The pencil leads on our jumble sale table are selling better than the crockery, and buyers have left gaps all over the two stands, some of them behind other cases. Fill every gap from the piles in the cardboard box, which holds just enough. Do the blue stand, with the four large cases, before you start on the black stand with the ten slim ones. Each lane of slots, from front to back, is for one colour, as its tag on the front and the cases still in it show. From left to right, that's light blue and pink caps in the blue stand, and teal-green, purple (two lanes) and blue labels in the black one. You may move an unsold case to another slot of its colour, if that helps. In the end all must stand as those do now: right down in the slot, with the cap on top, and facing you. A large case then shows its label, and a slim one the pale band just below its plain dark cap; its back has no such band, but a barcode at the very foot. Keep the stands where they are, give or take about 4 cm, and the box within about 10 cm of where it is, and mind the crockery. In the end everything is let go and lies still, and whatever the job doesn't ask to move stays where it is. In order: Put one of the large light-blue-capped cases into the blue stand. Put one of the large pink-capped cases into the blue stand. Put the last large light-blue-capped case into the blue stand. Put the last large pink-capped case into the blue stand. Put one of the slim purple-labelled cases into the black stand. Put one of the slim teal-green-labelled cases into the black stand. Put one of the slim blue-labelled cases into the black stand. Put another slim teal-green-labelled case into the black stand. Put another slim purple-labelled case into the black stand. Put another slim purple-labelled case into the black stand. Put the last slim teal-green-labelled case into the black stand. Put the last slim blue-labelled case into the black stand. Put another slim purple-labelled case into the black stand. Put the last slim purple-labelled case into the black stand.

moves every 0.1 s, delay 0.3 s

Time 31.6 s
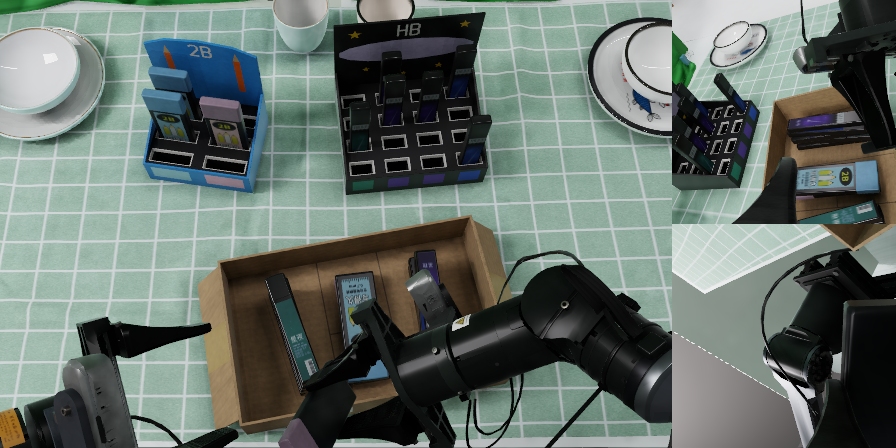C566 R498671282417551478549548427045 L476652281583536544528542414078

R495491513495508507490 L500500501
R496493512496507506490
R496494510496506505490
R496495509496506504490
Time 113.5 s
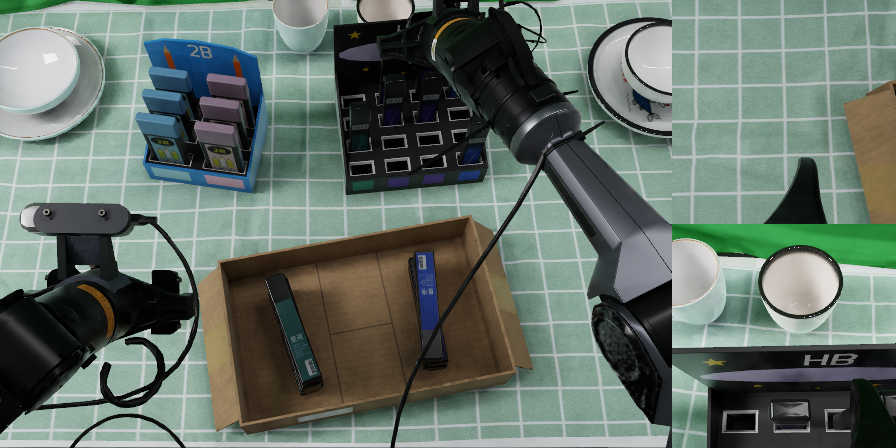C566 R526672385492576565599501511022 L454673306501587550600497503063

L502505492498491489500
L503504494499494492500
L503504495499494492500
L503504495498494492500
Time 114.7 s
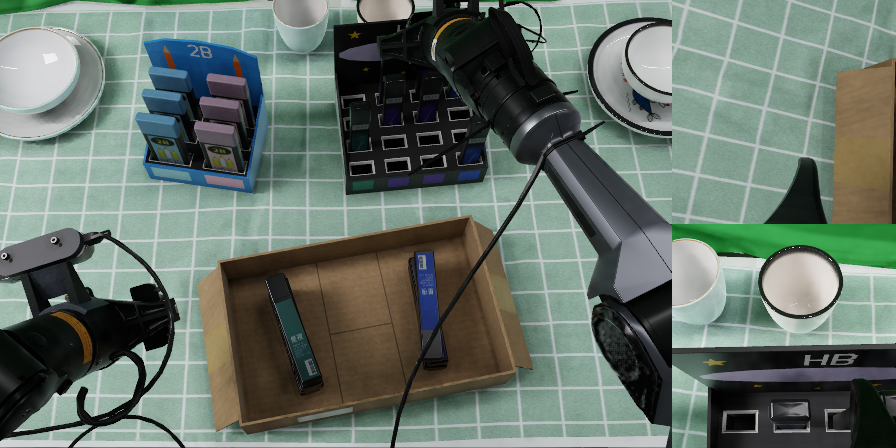C566 R526672385492576565599501511022 L454674301508589545595479525063

hold
hold
hold
hold
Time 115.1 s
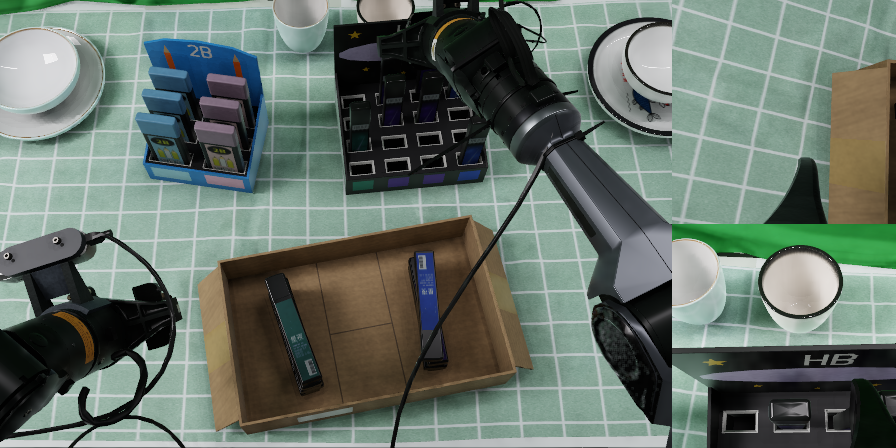C566 R526672385492576565599501511022 L455675301509588546594478524063

R500501501
R500503501
R500506502
R500509502
R500508501
R500510500
R500511500
R500511500
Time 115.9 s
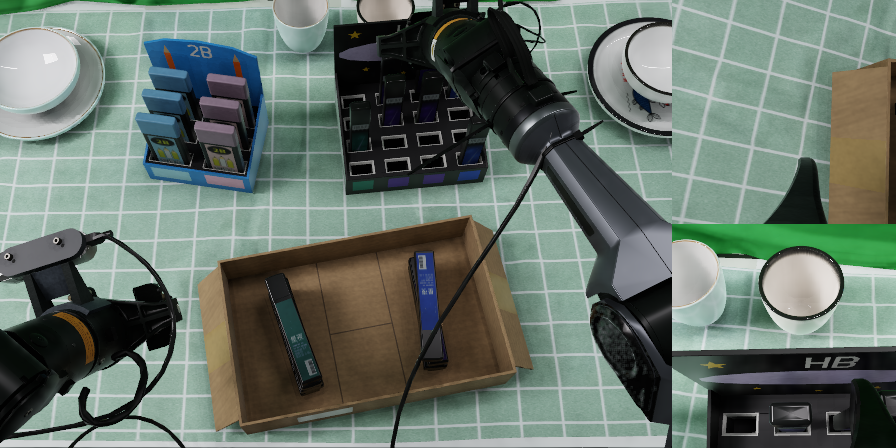C566 R526672386492575565599501511022 L455675301509589546594478524063

R500512500
R500512499
R500511499
R500511499
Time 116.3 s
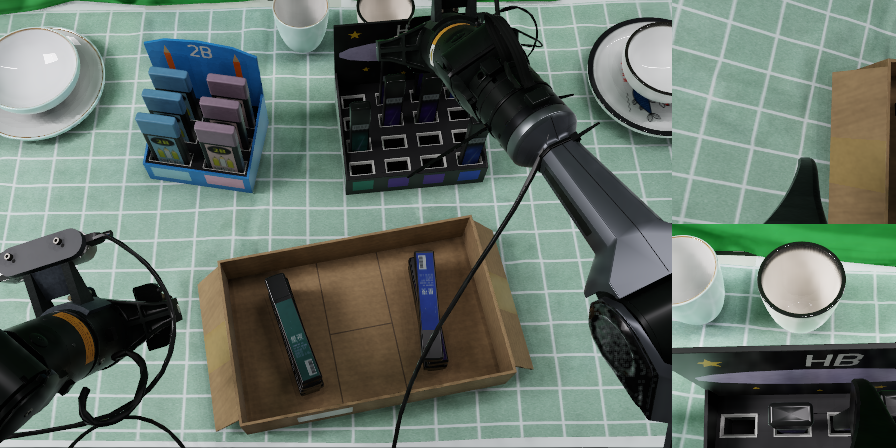C566 R526674386492575565599501511022 L455675301509589546594478524063

R500512500
R500511500
R500512500
R501512499
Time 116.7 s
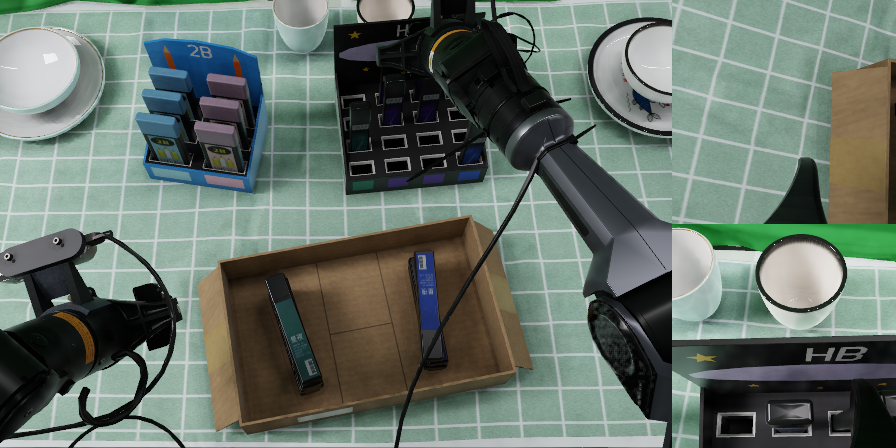C566 R526677386492575565599501511022 L455675301509589546594478524063

R500511499
R500511499
R500512499
R500511499
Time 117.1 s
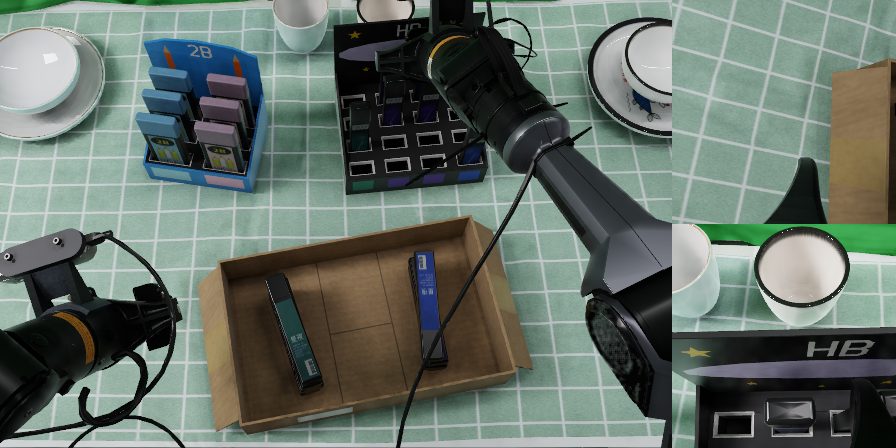C566 R526679386492575565599501511022 L455675301509589546594478524063

R500512499
R500512499
R500511499
R500509499
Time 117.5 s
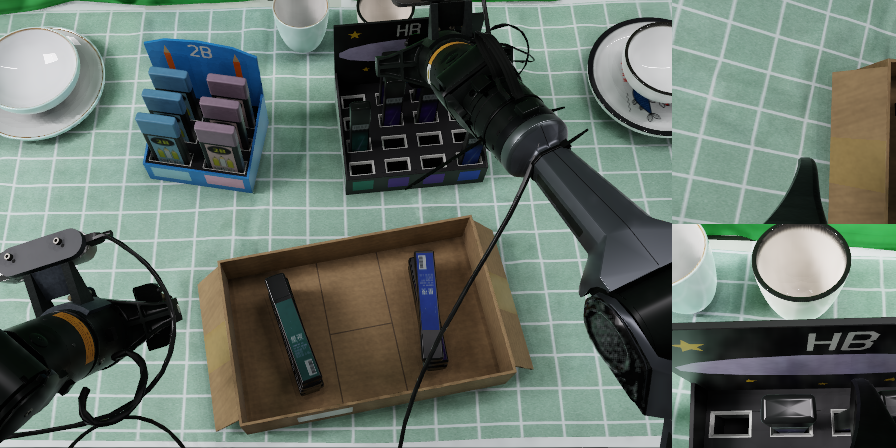C566 R526681386492575566599501511022 L455675301509589546594478524063

R500506499
R500505499
R500504499
R500504499
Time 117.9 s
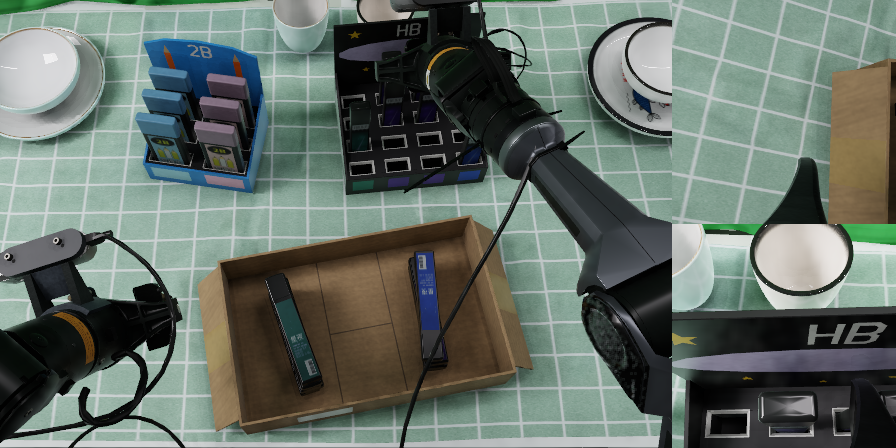C566 R526683386492575565599501510022 L455675301509589546594478524063

R500504499
R500503499
hold
hold
hold
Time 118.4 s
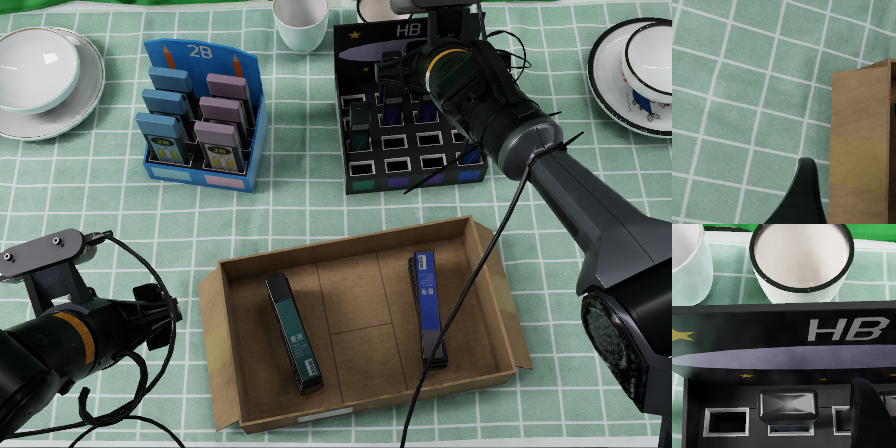C566 R526684386492575565599501511022 L455675301509589546594478524063

R500500500499500500514 L506499502499500499500
R500500500499500500511 L512498503497500498500
R500495498499501500508 L526497506494499496500
R501490496 L538496508491499495500
R501488495 L536498507491499496500
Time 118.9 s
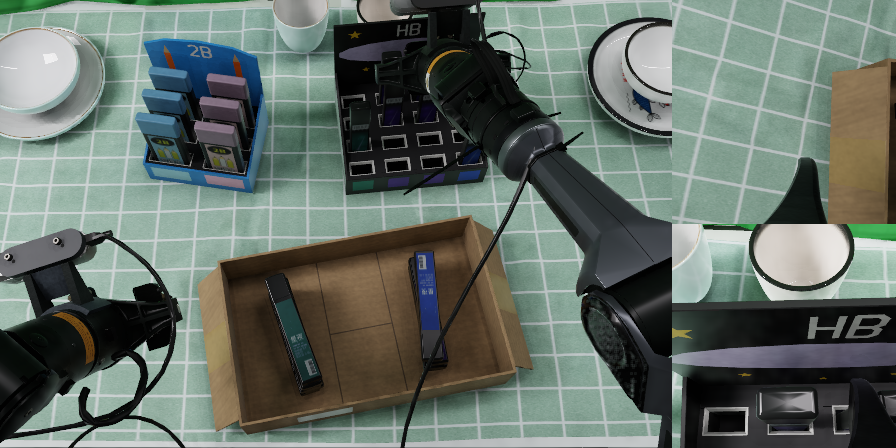C566 R526685386492575565599501511028 L455675301509589546594477525063

R502480489500500500505 L537501505490499496500
R503470484500499501505 L539503504489499497500
R503464479 L544503504489499496500
R502474483 L531503502492499498500
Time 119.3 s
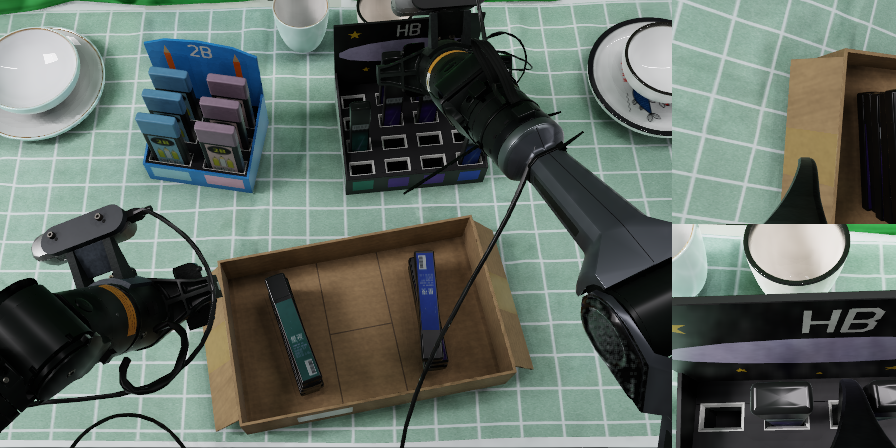C566 R527684385493576564600501510033 L466674304513591538593475528063

R506478477499499501515 L528504500492499498500
R510480469498499501515 L529505499492499499500
R514477462498499501508 L535506498490499498500
R510481472 L525505498493500499500
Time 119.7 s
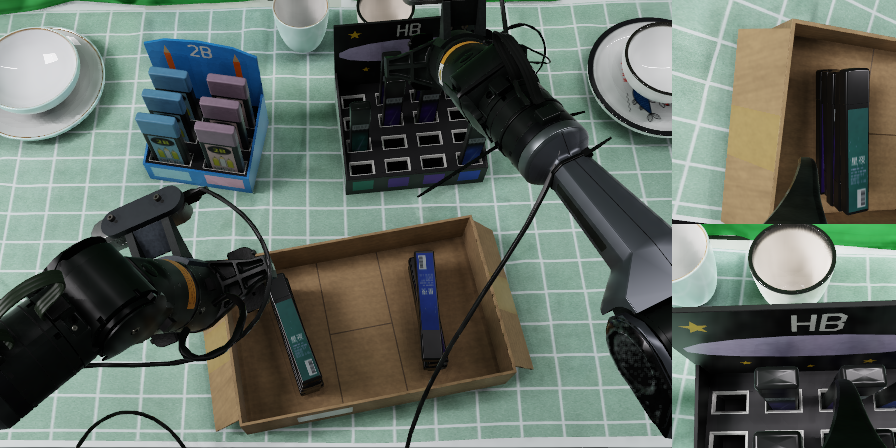C566 R528675381492576565599502510040 L477675306517594530591474532063

R511483471499499501513 L517504497494500500500
R513485467498499501513 L513503497496500500500
R515484462498499501507 L512503498496500500500
R512486471 L509503498497500501500
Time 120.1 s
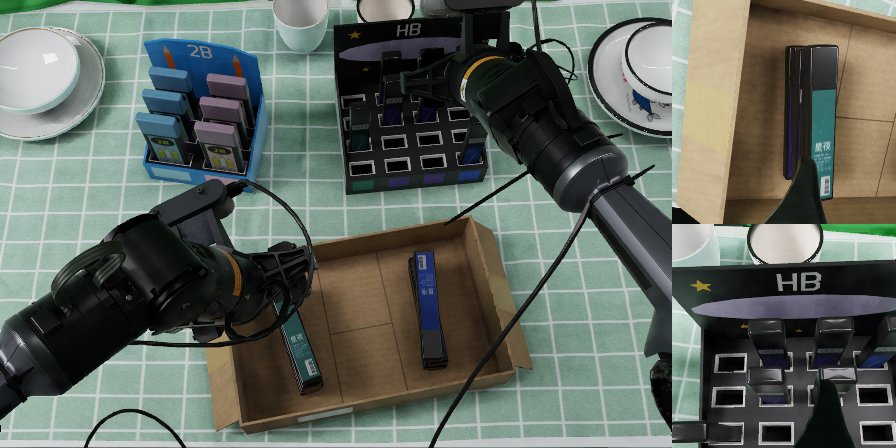C566 R532669372491576564599503511055 L486676306519595523590474535063

R511489475499499501500 L506502498
R510492476 L504501498
R510494476499499501500 L502500498
R509494479 L501500498
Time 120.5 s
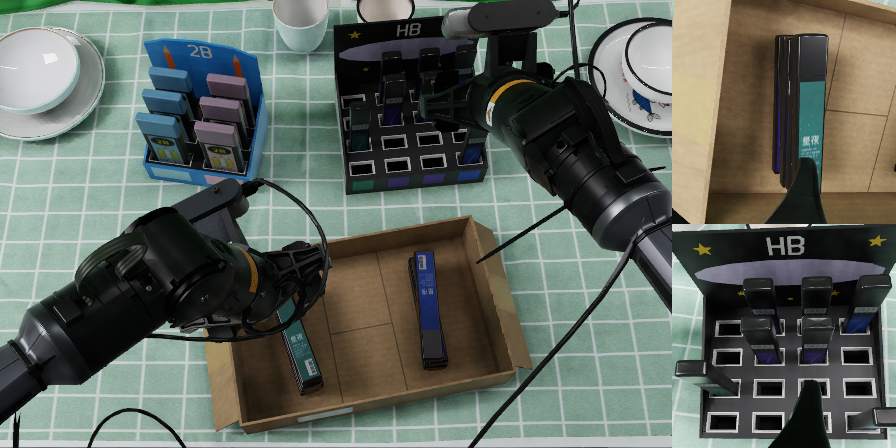C566 R536665362489577563599504513064 L489677306519596521590474536063

R507494483 L501500498
R506494486499500501500
R504495490
R504497490
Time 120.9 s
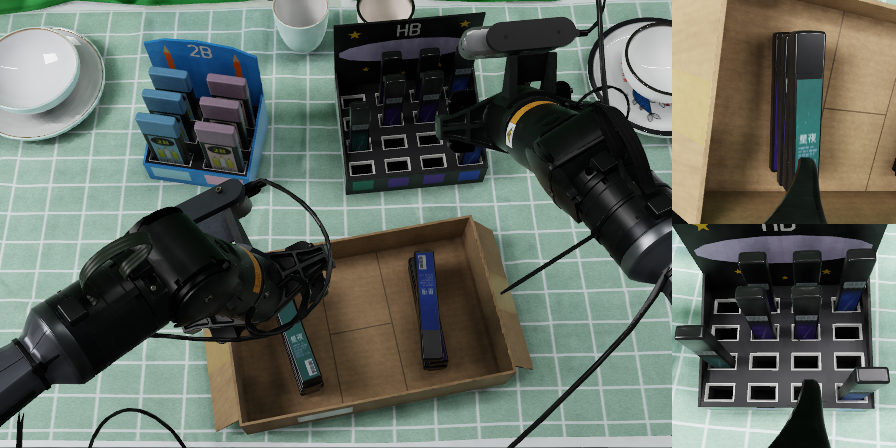C566 R538664356488577563599505513064 L490677306519596520590474536063

R504497489
R505497488
R505497488499500501500
R504497490
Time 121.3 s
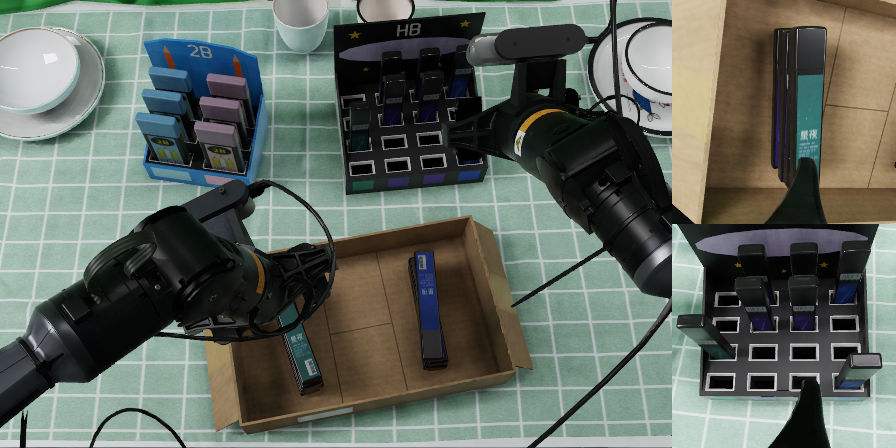C566 R539663353487577562599505514064 L490677305518596519590476536063

R503498493
R502498495
R501498496
R501498496
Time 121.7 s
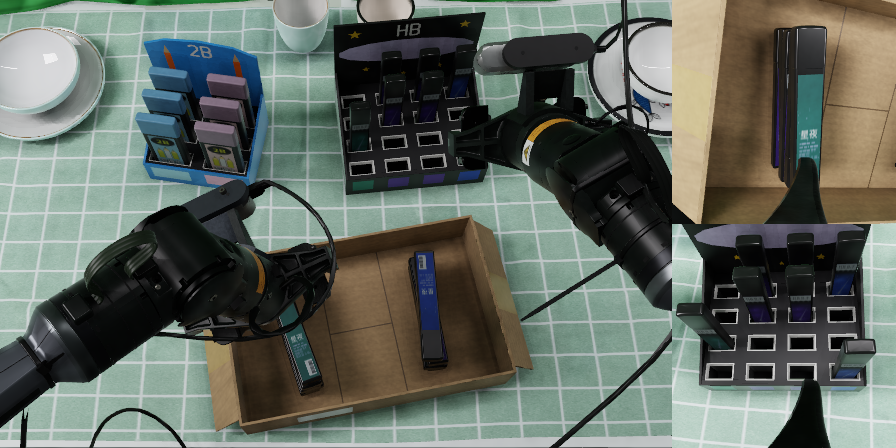C566 R540662351487577562599506514064 L490677305518596519590476536063

R501498496
R501498497
R501499498
hold
hold
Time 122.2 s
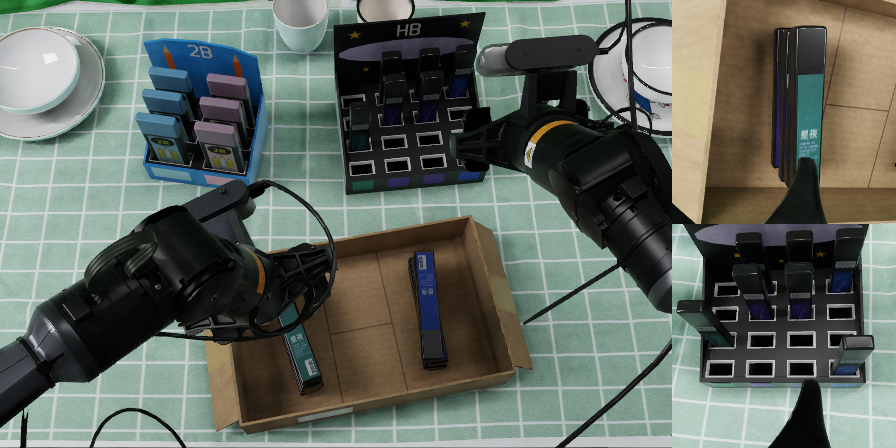C566 R541662350487577562599506513064 L490677305518596519590476536063

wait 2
L500505499498500501495
L501510498497500503495
L503524494493500508483
L504535491490501513485
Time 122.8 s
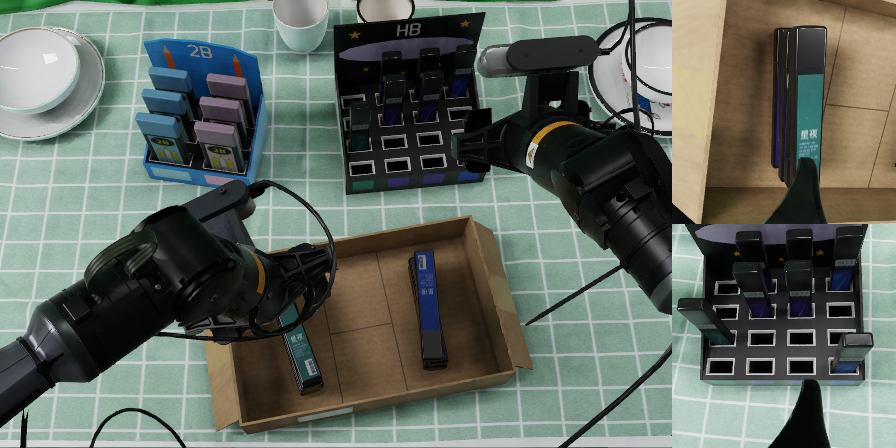C566 R541662350487578562599506513064 L490677305518596519590476536062

L502527493493500510493
L500529494493500511495
L499532494493500512495
L498527495494501510500
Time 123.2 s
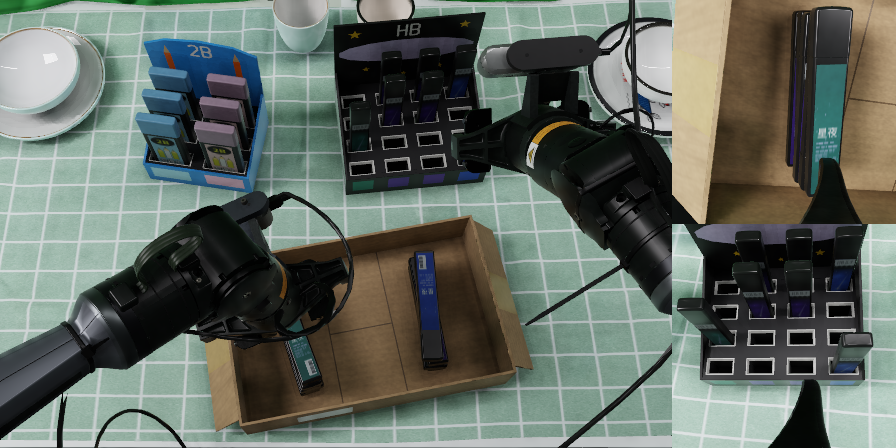C566 R541662350487578562599506513064 L492685303510599511592486537044

L498524497496501508500
L498521500498500506500
L498519500499500504500
L498515501
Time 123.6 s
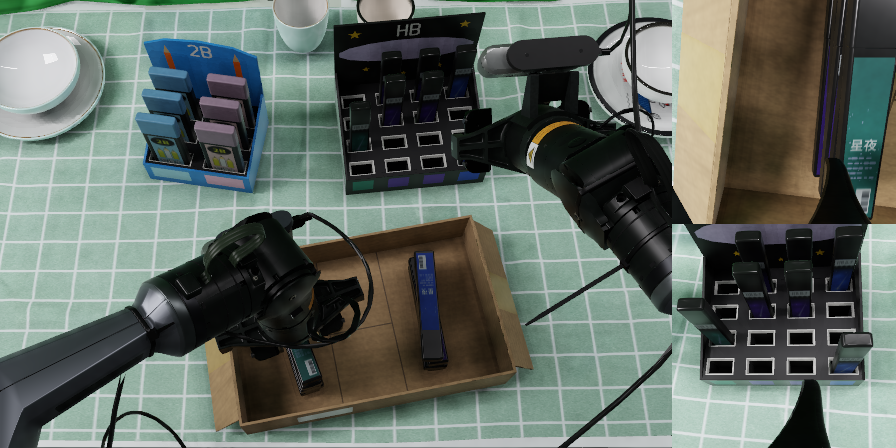C566 R541662350487578562599506513064 L492694301499600503593499538040

L498509501
L498506501
L498504501
L498504501
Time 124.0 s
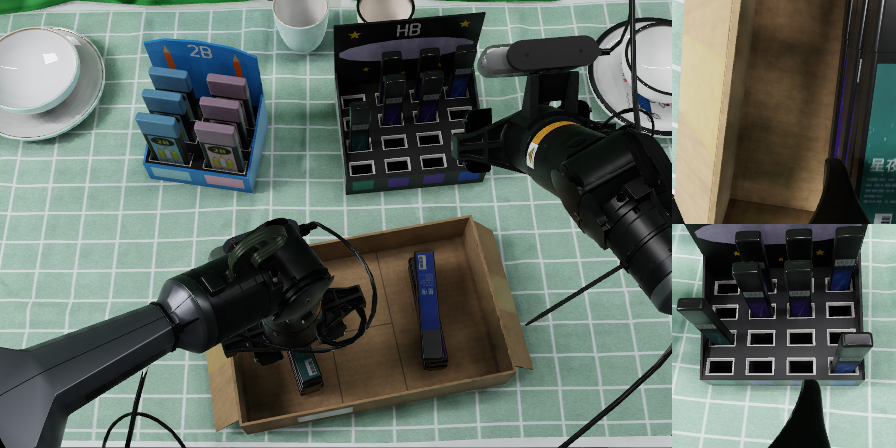C566 R541662350487578562599506513064 L492699301495600501593504538040

L498503501
L498503500
L498503500
L498502500
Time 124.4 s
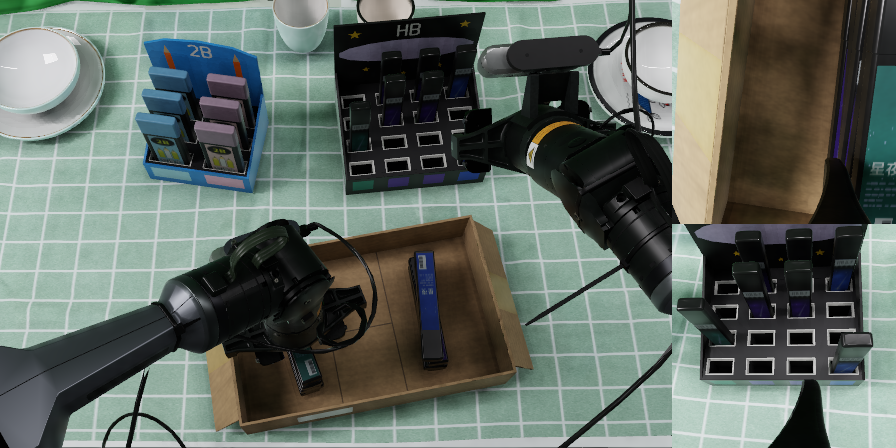C566 R541662350487578562599506513064 L492700301495600501593504538040

L499500500500500500460
L500500500500500500460
L500499500500500500475
L500499500500500500479
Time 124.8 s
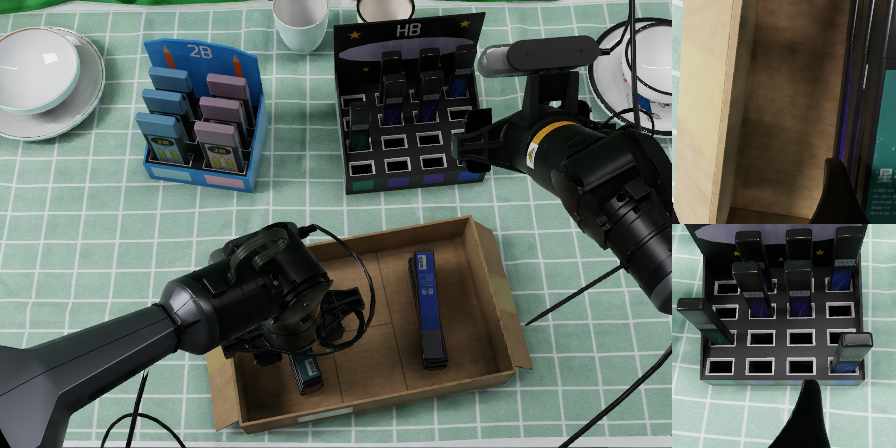C566 R541662350487578562599506513064 L491701301494600501593505537032

L500499500500500500479
L500499500500500500479
L500493500
L500486500501500498490
L500472501504501494490
L499459501506503491490
L498462501506503491490
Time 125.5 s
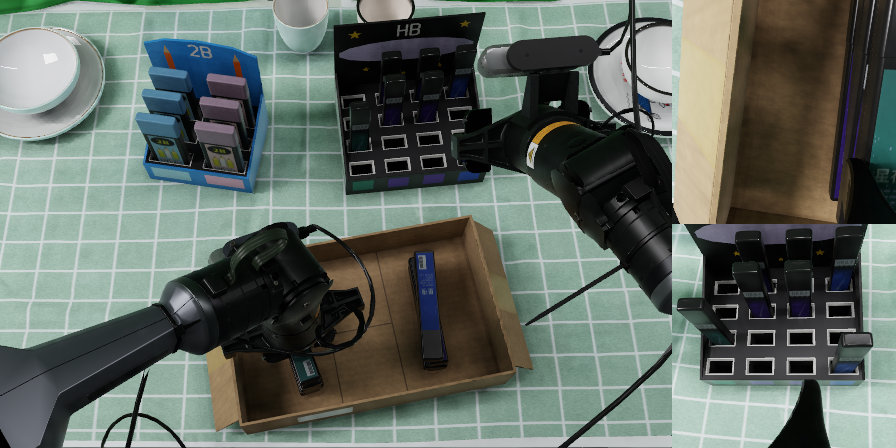C566 R541662350487578562599506513064 L491701301495600502593504537022

L491463498506509491490
L484463496506515490490
R499501496499498500500 L479464493507520490490
R498502491498496499500 L477467490507522491490
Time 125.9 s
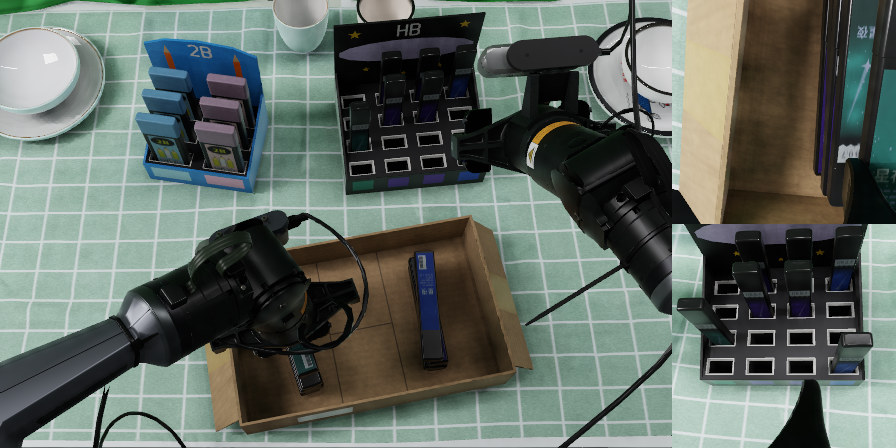C566 R541662350487578562599506513064 L491691302503600508594495535022

R496504479496490499500 L478472488508522492490
R495506468495485498500 L479475487509523492490
R492506460495480499500 L482479486510522493490
R489505457495478499500 L486481486510522493490
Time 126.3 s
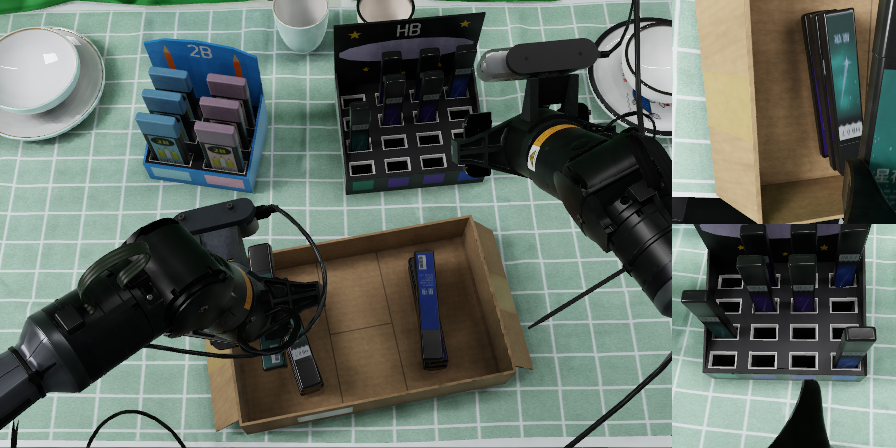C566 R541662348485578560598506516064 L484679300515598515597482514022

R491504469496484500500 L492486490507516495490
R489503469497483501500 L495487491508516495490
R488502465498481501500 L496488489509518494490
R490501472499485501500 L497490491507514495490
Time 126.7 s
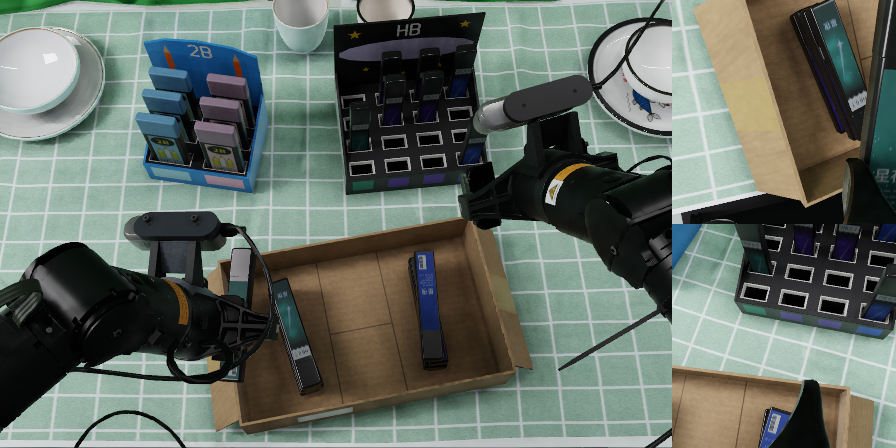C566 R538663336474582552593506536064 L477673295526595520596476489022

R488500470500483502500 L499490491508516495490
R486499467501481504500 L501490491510518494490
R483498461503477505500 L502489489512521493490
R481496459504476506500 L504489488513522493490
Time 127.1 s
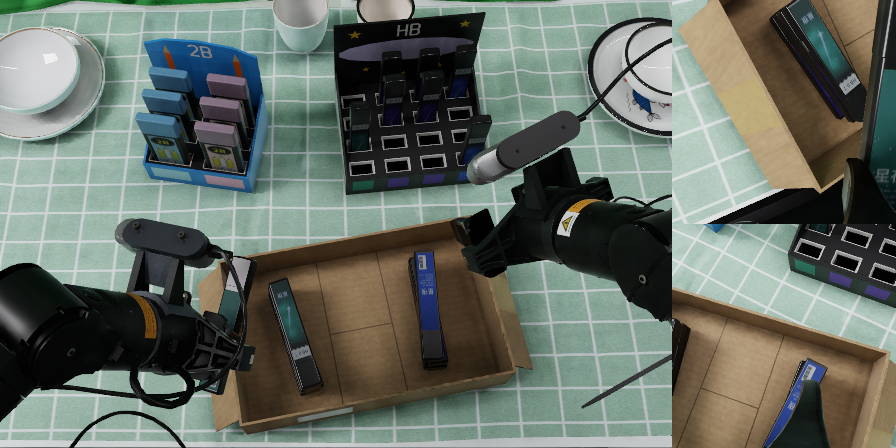C566 R535664326464582545585508552064 L474671292533592521592474471022

R481494460506477506500 L506489488513522493490
R481492461507477507500 L508490489513522493490
R481490463508478508500 L510491489514522493490
R482489464509478509500 L511490490514522492490
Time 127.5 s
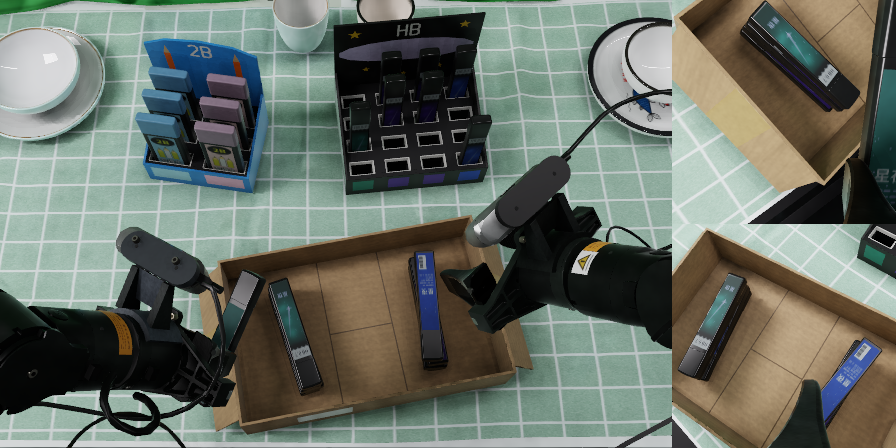C566 R530662313450578537569510571064 L473669288542588523582474449022

R483488465511479509500 L512490491515522492490
R483487466512480510500 L513490491515522492490
R484486468513481510500 L515490491515521492490
R485485469514482511500 L515490492515521491490
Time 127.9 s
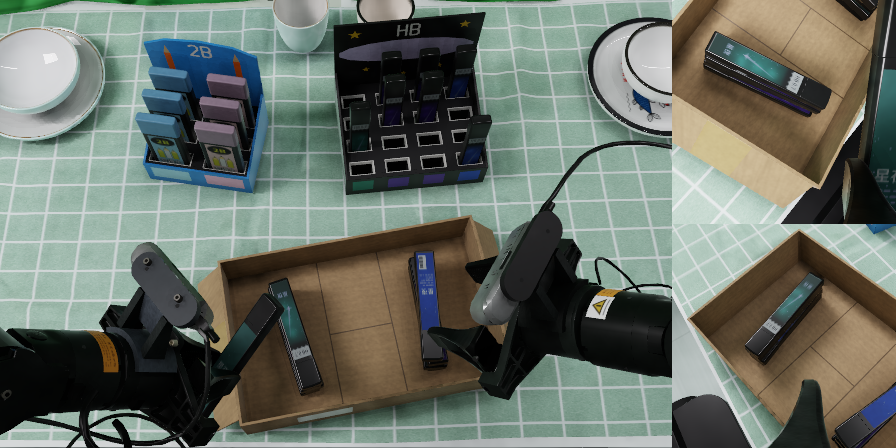C566 R525659301435570530549508587064 L475668284552582522565479427022

R486484470515483511500 L517490493515520491490
R487483471516484512500 L517489493516520490490
R488482473516485512500 L518488495516519490490
R490481473517486512500 L519488495517519490490
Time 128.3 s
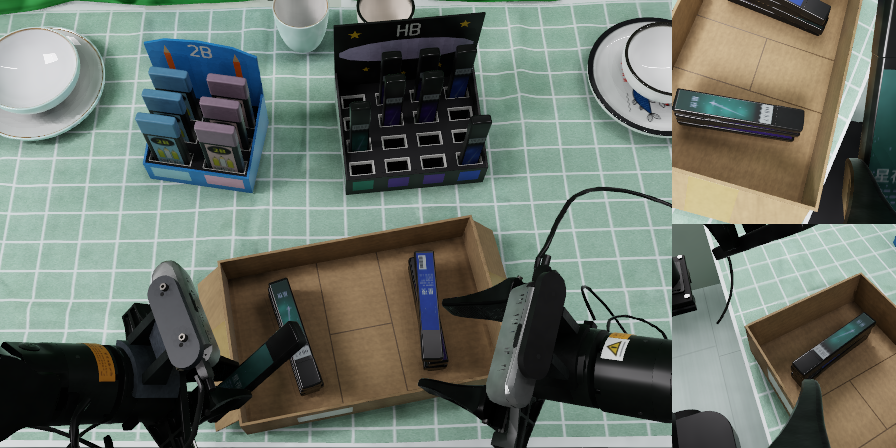C566 R520655291422557525529498596064 L478667282563575520544487411022

R491482475516488511500 L520488497517518489490
R493483478515490511500 L520489498517517489490
R495488486509494507500 L515492499512511492490
R496492490506495505500 L515492501511510492490
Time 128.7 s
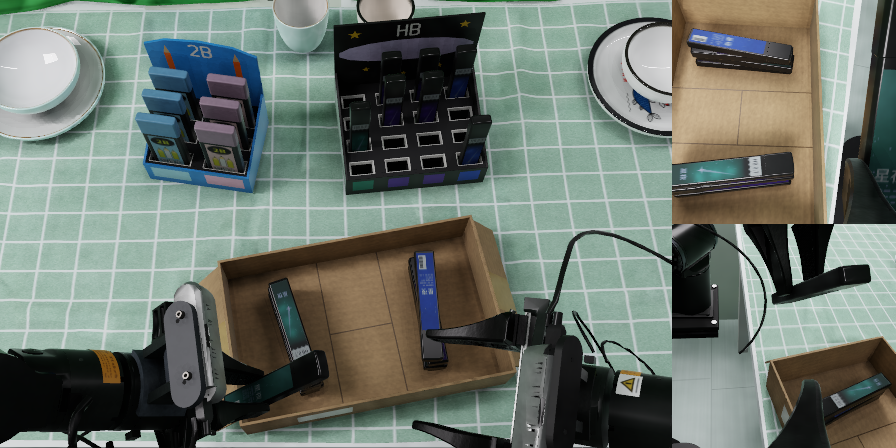C566 R517649282412542522516481597064 L482666280573566516522500402022

R497494493503497504500 L515493501510509492490
R498496493503497504500 L515493500511510492490
R498497494501497503500 L514494501510508493490
R498498496 L513495502508507494490
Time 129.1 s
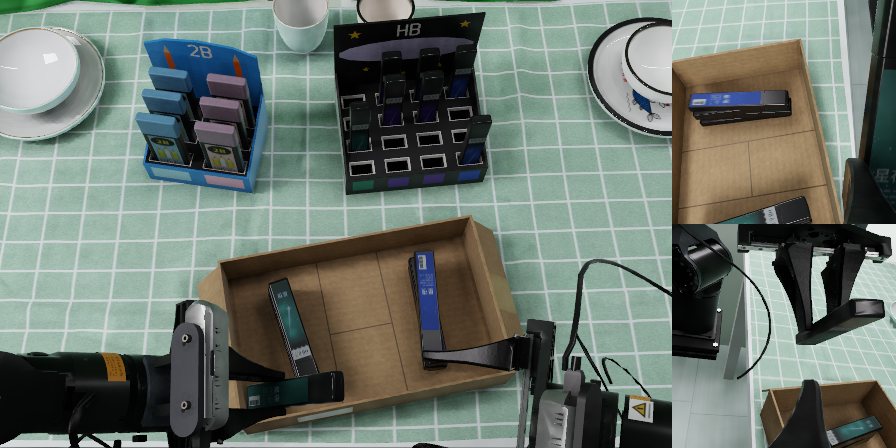C566 R516645278408532521511470595064 L487664280580558515508514401022

R498499498 L512496502508506494490
R499499498 L511496502507506495490
L510496502506505495490
L509496502505504495490
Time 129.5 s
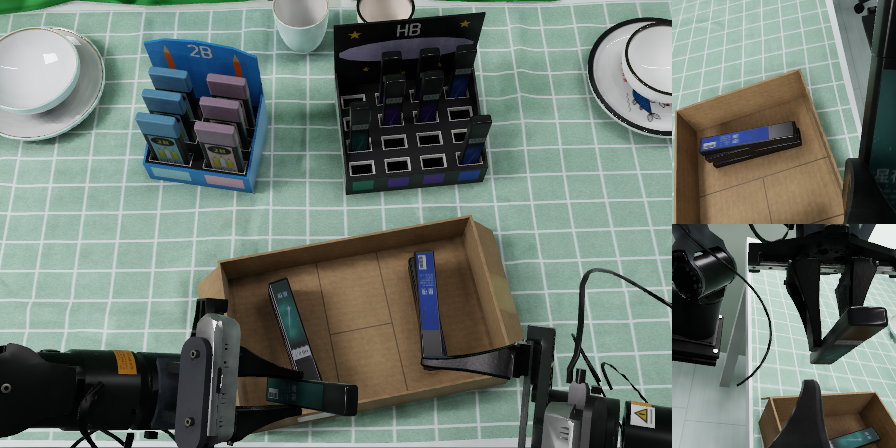C566 R516644277407529520510467594064 L490663281585551513500525403022

L507497501503502496490
L505497501501501497490
L503497501
L503498500
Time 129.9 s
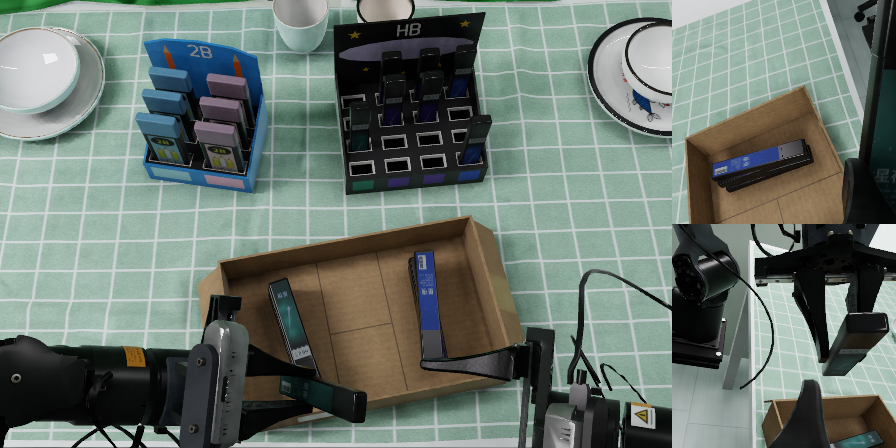C566 R516644276406529519510468594064 L493663282587547512495533406022

L503498500
L502498500
L502498500
hold
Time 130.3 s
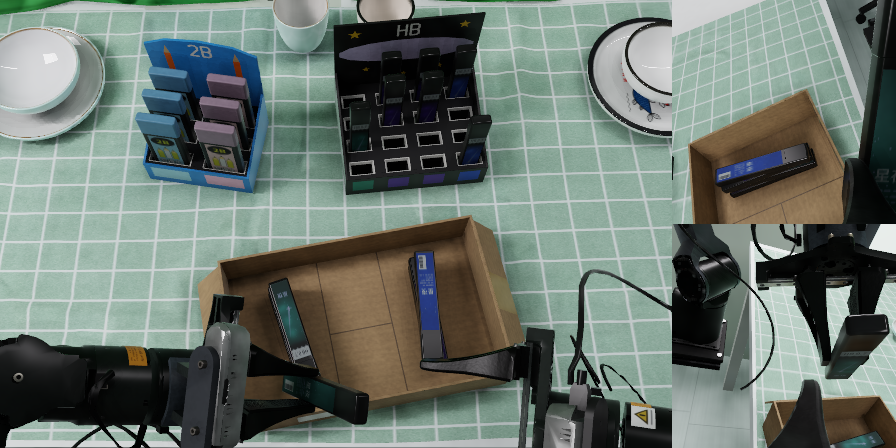C566 R516644276406529519510468594064 L493662282588546512495534406022

hold
hold
hold
R498500501
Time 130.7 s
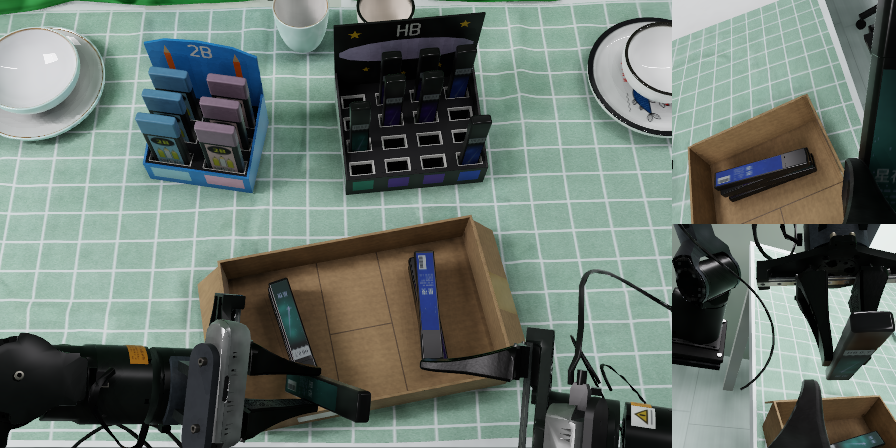C566 R516644276406529519510468594064 L494662282588545511495533406022

R495500501
R489500502500501500484
R483499504501502500484
R477498507501502500482
R474496509501503500490
R477495509501503500495
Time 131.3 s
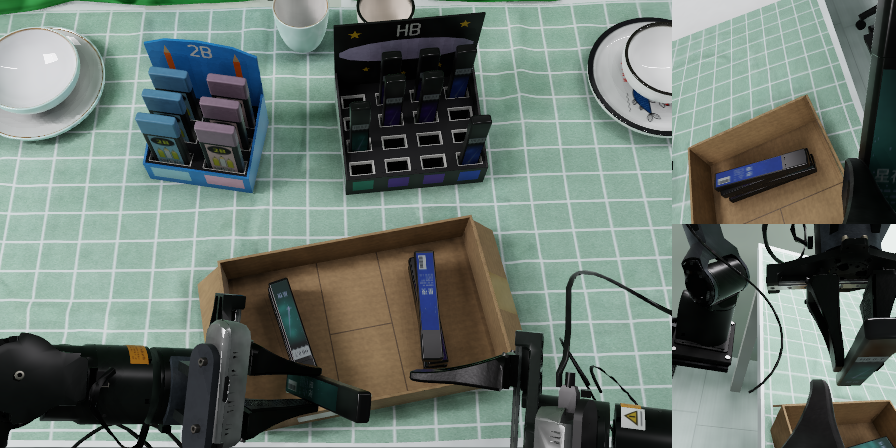C566 R514644275406529517507469595053 L494662282588545511495533406022

R481494508501503501500
R486495506
R489496505
R494496504503501501500
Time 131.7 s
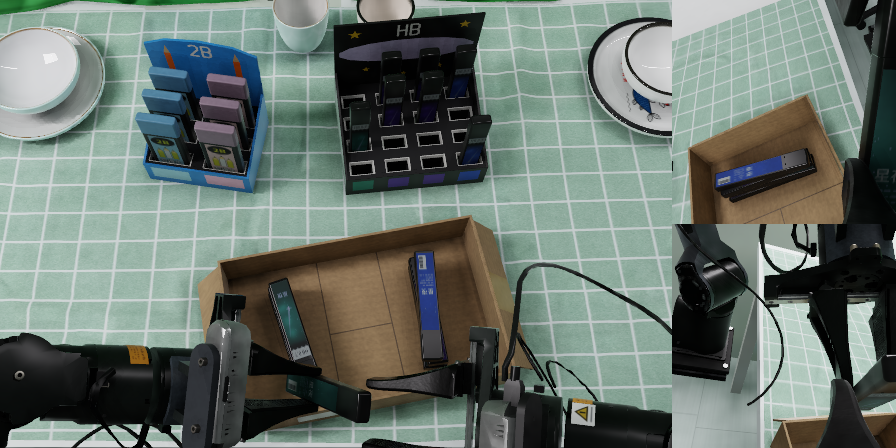C566 R506645276406530517507469595040 L494662282588545511495533406022

R497495503503501501500
R499495502
R499495502
R499495502
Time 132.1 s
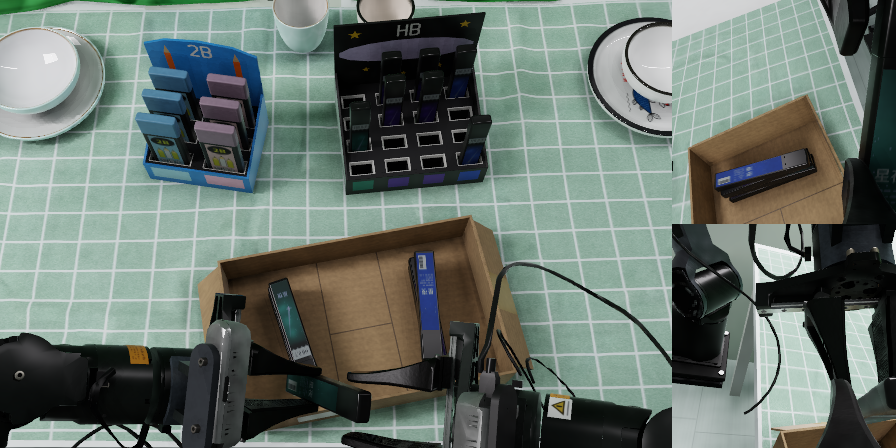C566 R503645277406530518509470595040 L494662282588545511495533406022

R499495502
R499496501502500501460
R500497500501500500460
R500499500501500500475
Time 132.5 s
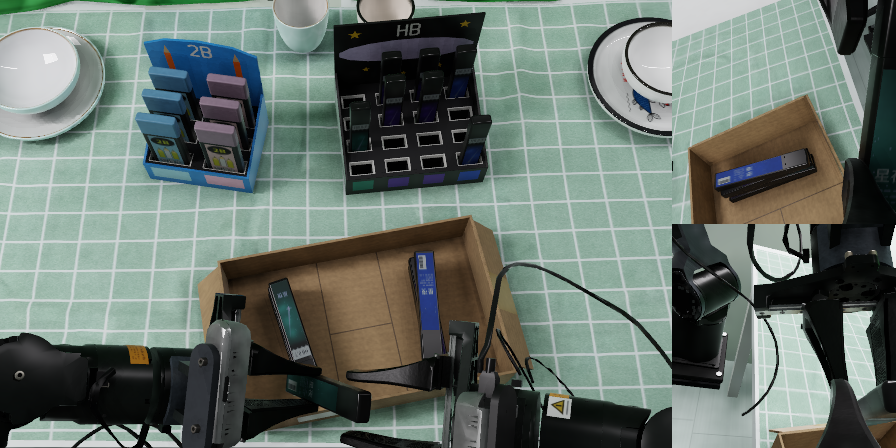C566 R503645277406530518509470595040 L494662282588545511495533406022

R500499500500500500478
R500499500500500500478
R500499500500500500478
hold
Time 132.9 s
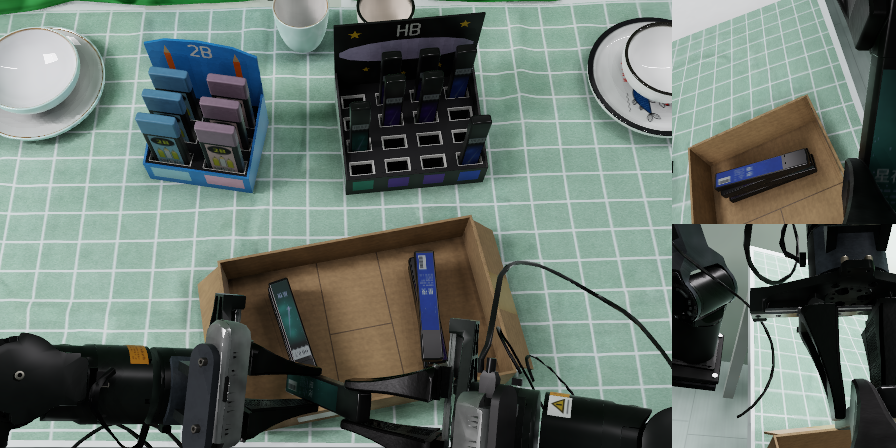C566 R502644278406529519509468594022 L494662282588545511495533406022

hold
L500500500500500500518
L500500500500500500518
L500500500500500500514
hold
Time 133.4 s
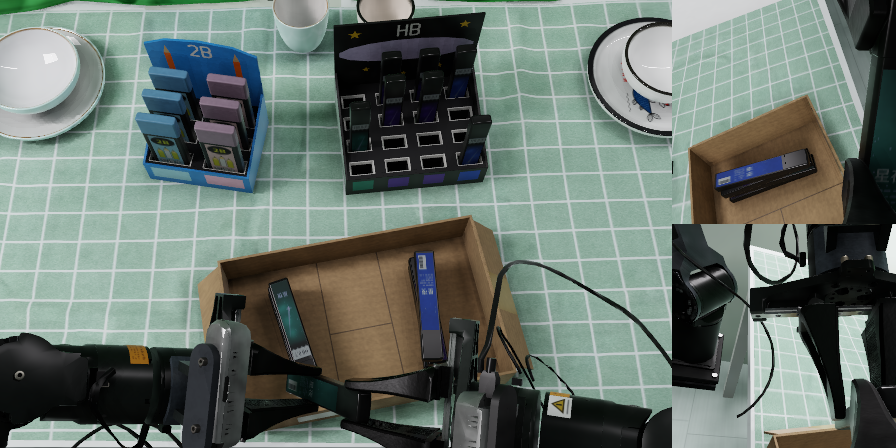C566 R502644278406529519509468594022 L494662282589545511495533406023

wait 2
L494497500
L488494499
R496498503498500499490 L479494494496499503500
R493495507496500498490 L472493486493499506500
R485489516493501496490 L475498480489498509500
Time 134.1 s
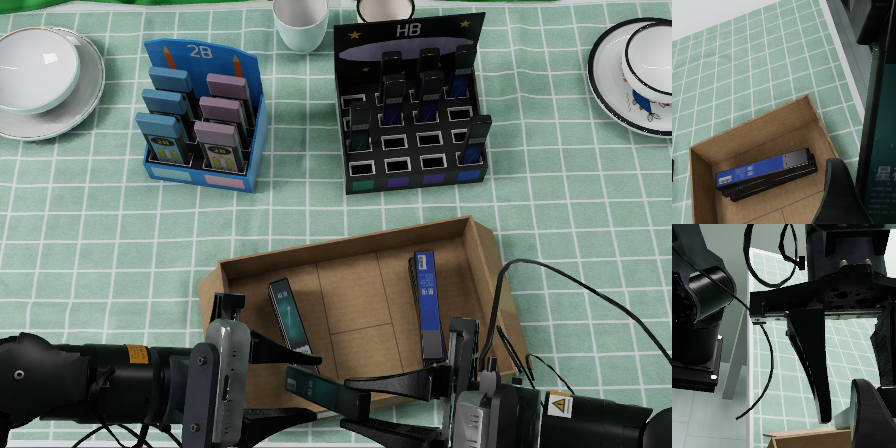C566 R502644278406529519509468594022 L493662283588545512496533406038

R480485524490502494490 L480506478486496511500
R483487522490502495490 L487508482488496510500
R485491526489504494490 L489507486489494509500
R485495532489506492490 L489506488490493509500
